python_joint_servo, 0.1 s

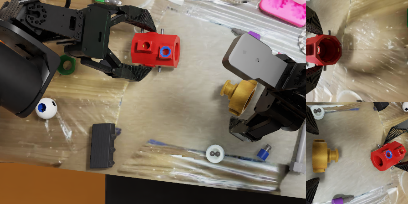R joints -12 -60 60 -116 -36 38 12, 228 -141 25, 9 50 -86, 87 -46 -18, 82. L joints -5 22 -34 -95 149 -18 67, 312 15 29, -6 -58 -81, 100 -10 0, 62. Camera 146 -210 901, 8 25 -96, 2 -97 -25
right.servo_j([-0.213, -1.046, 1.039, -2.033, -0.632, 0.669, 0.207])
right.gripper.move(0.082)
left.servo_j([-0.088, 0.388, -0.587, -1.660, 2.606, -0.315, 1.169])
left.gripper.move(0.062)

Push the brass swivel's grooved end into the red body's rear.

right.servo_j([-0.215, -1.030, 1.045, -2.018, -0.624, 0.668, 0.207])
right.gripper.move(0.043)
left.gripper.move(0.021)
